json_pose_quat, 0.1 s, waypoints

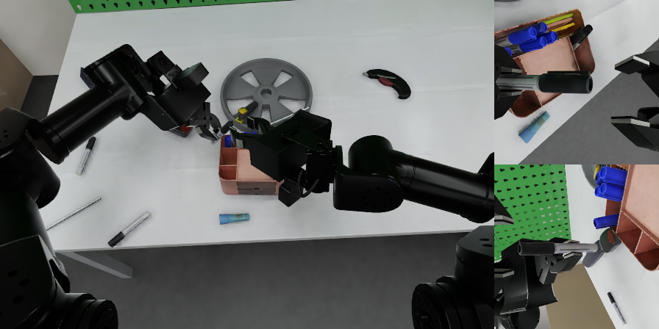R 394 23 260, 68 66 -33, -61 75 25, 45. L 438 94 179, -44 -58 -69, -84 53 9, 14. Camera -1 -1 857, 46 2 -89, -3 -100 -4
{"right": {"position": [0.394, 0.023, 0.260], "rotation": [0.504, -0.205, 0.788, 0.288], "gripper": 0.045}, "left": {"position": [0.438, 0.094, 0.179], "rotation": [0.364, 0.459, -0.796, 0.152], "gripper": 0.014}}

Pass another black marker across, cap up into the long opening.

{"right": {"position": [0.413, 0.046, 0.252], "rotation": [0.503, -0.204, 0.788, 0.290], "gripper": 0.046}, "left": {"rotation": [0.365, 0.459, -0.795, 0.153], "gripper": 0.000}}
